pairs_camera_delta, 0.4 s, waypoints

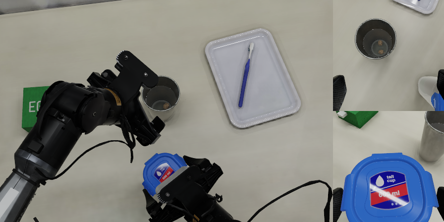R 4 136 744, -49 -33 81, 77 -60 23, 99. L -53 -8 705, 31 -1 95, 70 68 -22, 99. Camera 914, 0 -31 -95

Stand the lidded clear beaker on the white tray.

R: position x=+4 y=+9 z=+14 rotation rx=-0.4 ry=+2.0 rz=-1.8 grip=+1 | L: position x=+0 y=+0 z=+0 grip=+1
